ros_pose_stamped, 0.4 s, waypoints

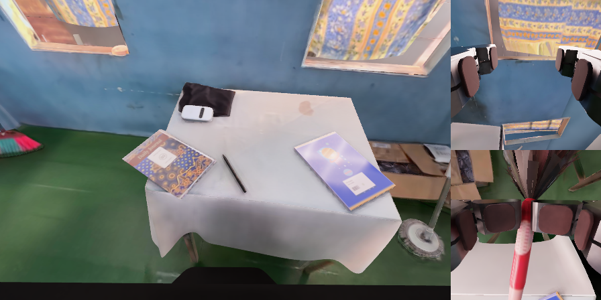R 406 -681 29, 3 -12 -99, -98 21 -5, 0. L 654 834 108, 95 -25 17, -17 5 98, 102. Base. Head 0 50. Camera 62 -1 503, 65 0 -76, 1 -100 0
right_pose: {position: {x: 0.4063, y: -0.6813, z: 0.0287}, orientation: {x: 0.627, y: -0.777, z: 0.055, w: 0.025}}
right_gripper: {position: 0.0000}
left_pose: {position: {x: 0.6542, y: 0.8339, z: 0.1076}, orientation: {x: 0.510, y: 0.392, z: 0.466, w: 0.607}}
left_gripper: {position: 0.1020}
base: {forward: 0.0000, left: 0.0000, turn_left: 0.000}
head: {pan: 0.000, tilt: 0.868}

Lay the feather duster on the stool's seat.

right_pose: {position: {x: 0.3145, y: -0.7950, z: -0.0080}, orientation: {x: 0.439, y: -0.897, z: 0.043, w: 0.005}}
left_pose: {position: {x: 0.6543, y: 0.8337, z: 0.1080}, orientation: {x: 0.510, y: 0.392, z: 0.466, w: 0.608}}
base: {forward: 0.0000, left: 0.0000, turn_left: -0.001}
